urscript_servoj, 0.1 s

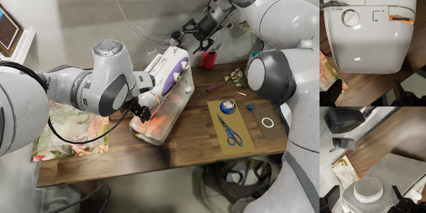R joints -7 41 5 -70 38 106 12, 750 -205 259, 3 63 -78, -48 -67 -56, 88. L joints -18 -8 -12 -141 -3 139 6, 422 57 218, 9 -7 -99, -58 -82 0, 88. Camera -7 2 867, 58 -6 -81, -12 -99 -1
servoj([-0.1292, 0.7149, 0.0791, -1.2142, 0.6625, 1.8438, 0.2145]) # right
rq_move(1) # right
servoj([-0.3127, -0.1475, -0.2161, -2.4693, -0.0580, 2.4312, 0.1129]) # left
rq_move(0) # left

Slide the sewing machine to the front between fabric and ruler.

servoj([-0.1241, 0.7186, 0.0800, -1.2091, 0.6702, 1.8385, 0.2102]) # right
